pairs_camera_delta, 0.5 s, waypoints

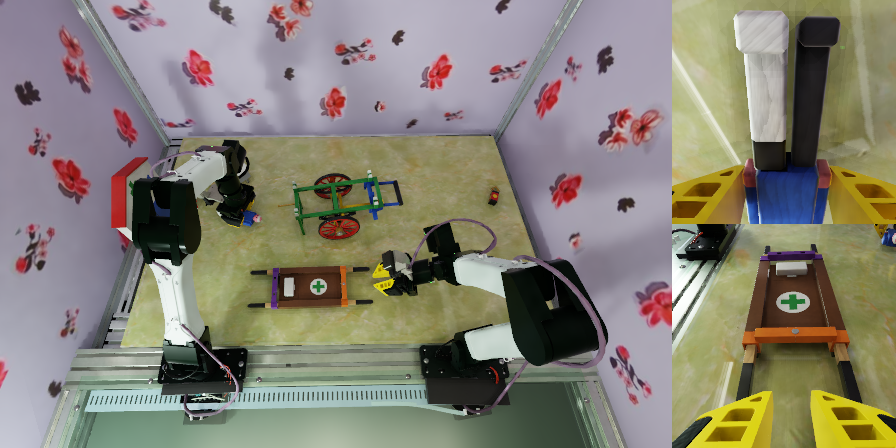R 106 141 821, -90 25 35, -4 -86 50, 22. L -274 -25 967, 1 53 85, 30 -81 50, 44. Camera 847, 0 -50 -86

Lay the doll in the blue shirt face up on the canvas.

R: position x=+0 y=+0 z=-1 rotation rx=-0.1 ry=+0.1 rz=+0.2 grip=+1 | L: position x=+9 y=+13 z=-56 rotation rx=+1.5 ry=+13.0 rz=+22.1 grip=-44
